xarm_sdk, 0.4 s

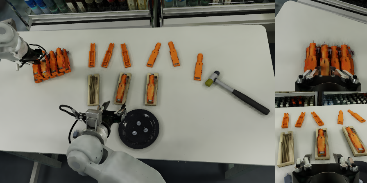R 496 7 42, 77 -9 -63, -12 -99 0, 60. L 675 344 65, 31 10 -95, 34 -94 1, 24. Camera 154 -205 872, 42 15 -90, 6 -99 -13
right.set_servo_cartesian([495.6, 7.0, 42.2, -179.6, -50.7, -7.3])
right.set_gripper_position(571)
left.set_servo_cartesian([674.6, 344.2, 64.9, 179.4, -19.0, 19.9])
left.set_gripper_position(224)

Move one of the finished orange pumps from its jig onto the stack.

right.set_gripper_position(585)
left.set_servo_cartesian([675.5, 346.3, 63.5, 179.5, -19.1, 20.0])
left.set_gripper_position(366)
